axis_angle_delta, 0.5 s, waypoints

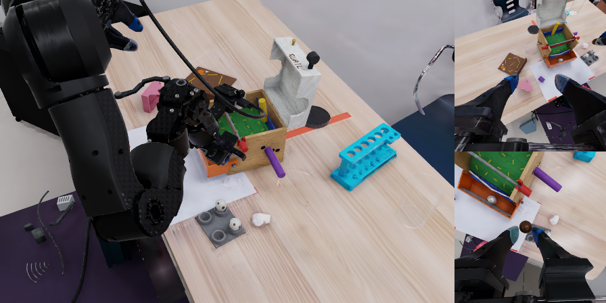R 222 -99 128, 36 14 -92, 43 -90 3, 23. L 172 212 219, 74 -36 -57, -44 -90 0, 66. Camera -18 -644 771, 29 62 -73, 91 -43 0

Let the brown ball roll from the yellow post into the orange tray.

right position: 5.3 5.1 2.3; rotation: 0.33 -0.31 -0.89 12.3; gripper: 1.3
left position: 0.0 0.0 0.0; rotation: -0.41 -0.75 0.52 0.1; gripper: 6.7
